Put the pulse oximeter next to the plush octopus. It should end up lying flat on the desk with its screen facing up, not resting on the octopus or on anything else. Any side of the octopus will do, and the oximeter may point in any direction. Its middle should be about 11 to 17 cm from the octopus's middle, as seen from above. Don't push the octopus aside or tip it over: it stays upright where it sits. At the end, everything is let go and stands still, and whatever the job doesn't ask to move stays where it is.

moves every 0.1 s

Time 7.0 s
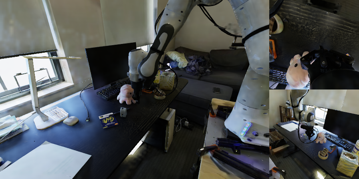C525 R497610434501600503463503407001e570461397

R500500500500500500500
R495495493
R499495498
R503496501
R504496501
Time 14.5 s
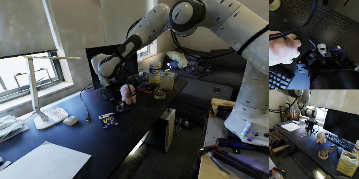C525 R468609427528596494480500402035e549487397

R563495487503496523490
R575509477502494520490
R576518472501492520490
R566515476502492523490
R549503487504493527490
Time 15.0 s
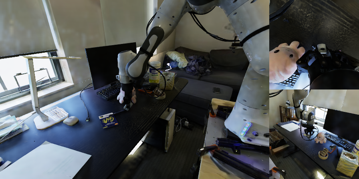C525 R483611427497600498480497402035e565467400

R535491498506493529490
R529486503507493530490
R525486504507493530490
R523490504507493530490
R521493505507493530490
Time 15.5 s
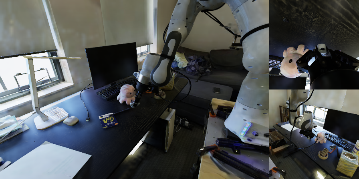C525 R493610432462593505482498402035e576465407

R518501506507493530490
R515509508506493531490
R508516507504494523490
R502520507503494516490
R493516503502495510490
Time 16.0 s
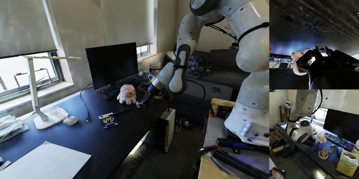C525 R502616437441581508484497401035e585477423

R485509502503494507490
R482503499503494506490
R484500497504494505490e505515511
R487499495503495505490e506512509
R491499495503495504490
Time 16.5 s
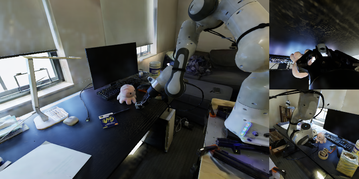C525 R500618438439579507485497401035e586482427

R493499496503496504490
R493499497503496503490
R493498497503497503490
R494498497502497503490
R495499498501498502490
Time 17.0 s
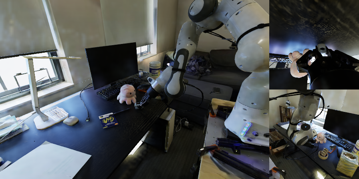C525 R498619437437577507488499401035e586483428

R497499500
R499498501
R500498501
hold
hold
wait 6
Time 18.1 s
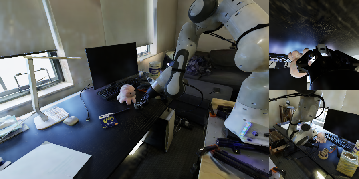C525 R498619438436577507489499401035e587484428

R500498500500500500531
R500498500500500500531
R500498500500500500531
R501499500500500500523
R501499500500500500514
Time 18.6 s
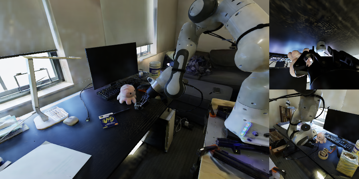C525 R498618438436577506489499401064e587484428

R501499500500500500505
hold
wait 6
R503494499500501498500
R505488499
R511474498499500491500
